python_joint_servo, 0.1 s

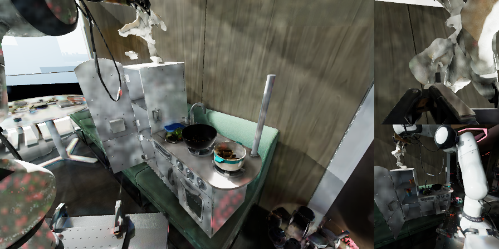R joints -7 19 1 -56 -20 132 33, 795 -129 647, 79 -33 -51, 48 86 19, 56. Camera -157 -331 460, 90 -2 -44, -2 -100 0
arm.servo_j([-0.115, 0.333, 0.015, -0.980, -0.350, 2.303, 0.583])
arm.gripper.move(0.056)

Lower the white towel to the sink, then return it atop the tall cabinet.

arm.servo_j([-0.070, 0.435, -0.010, -0.906, -0.429, 2.357, 0.667])
arm.gripper.move(0.016)
